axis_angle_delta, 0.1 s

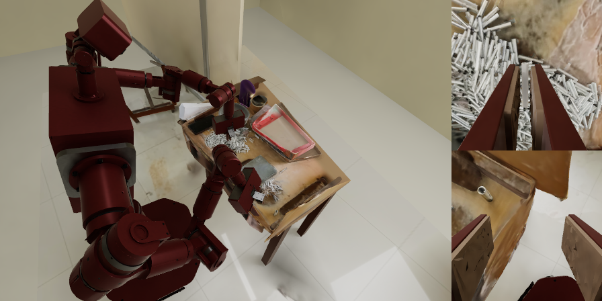R 401 -289 132, 32 -39 -86, -77 -64 0, 42. L 474 107 80, 0 0 -100, -100 6 0, 5. Camera 135 -580 934, 27 57 -78, 90 -43 0

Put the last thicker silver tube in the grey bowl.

right gripper: 4.2
left position: 3.0 4.6 2.9; rotation: 0.03 -0.09 1.00 1.4; gripper: 0.0
